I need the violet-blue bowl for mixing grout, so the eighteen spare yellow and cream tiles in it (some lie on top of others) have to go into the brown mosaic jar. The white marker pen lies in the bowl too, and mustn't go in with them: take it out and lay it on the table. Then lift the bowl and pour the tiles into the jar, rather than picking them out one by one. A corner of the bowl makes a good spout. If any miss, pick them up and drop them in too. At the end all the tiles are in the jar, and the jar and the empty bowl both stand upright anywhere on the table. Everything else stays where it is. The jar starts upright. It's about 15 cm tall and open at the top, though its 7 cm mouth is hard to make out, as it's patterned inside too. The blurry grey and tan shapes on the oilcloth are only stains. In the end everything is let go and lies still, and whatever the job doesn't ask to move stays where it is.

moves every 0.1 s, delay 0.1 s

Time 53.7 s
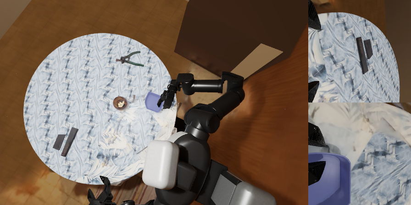C582 R513813282472586457407488535028e608719298 L407770166437560550563501578092e520757127

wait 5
R503491504
R506482509
R508471515
R510466518
R507464522500504501500
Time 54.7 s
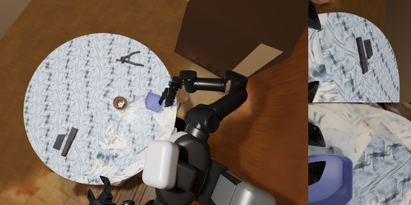C582 R517803287473586456407489535028e611716296 L407770166437560550563501578092e520757127

R503465525498508501500
R499475521498509501500
R496485517499509501500
R497493507499505501500
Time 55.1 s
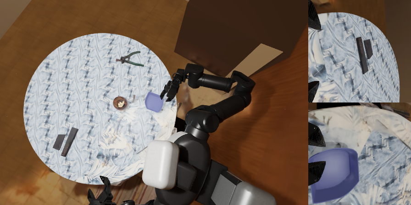C582 R517793295467584457412489546028e614714293 L407770166437560550563501578092e520757127

R499497502
hold
hold
hold
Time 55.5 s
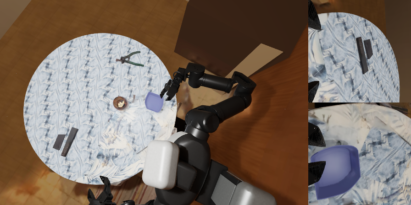C582 R516792295466584458412489547028e615714292 L407770166437560550563501578092e520757127

hold
hold
hold
hold
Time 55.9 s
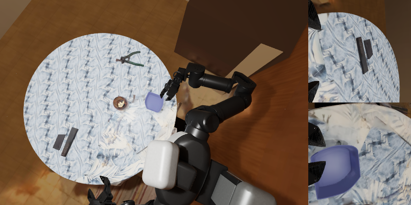C582 R516792295466584458412489547028e615714292 L407770166437560550563501578092e520757127

hold
hold
hold
hold
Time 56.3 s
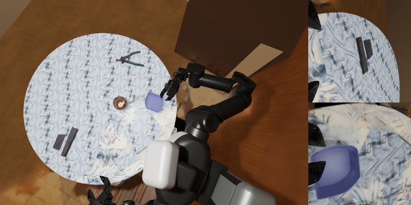C582 R516792295466584458412489547028e615714292 L407770166437560550563501578092e520757127

hold
hold
hold
hold
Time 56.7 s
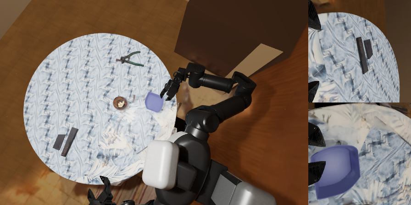C582 R516792295466584458412489547028e615714292 L407770166437560550563501578092e520757127

done
